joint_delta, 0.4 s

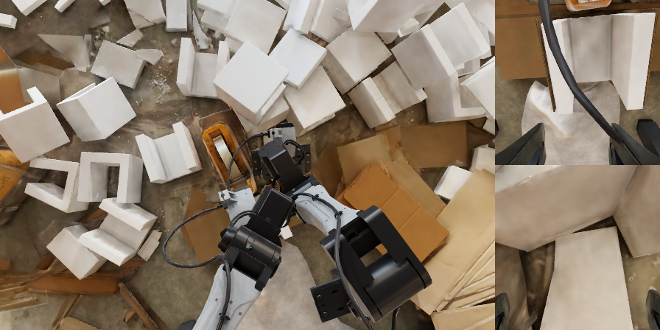R joints 14 114 42 13 12 23, 380 -160 65, 54 -8 -84, -20 -98 -3, 97. L joints -49 103 81 -68 1 -49, 215 -29 222, -1 -1 -100, 0 -100 1, 46. Camera 301 -51 970, 7 -3 -100, -33 -94 0

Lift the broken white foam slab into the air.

R497502501507511498501 L500501496503497503499
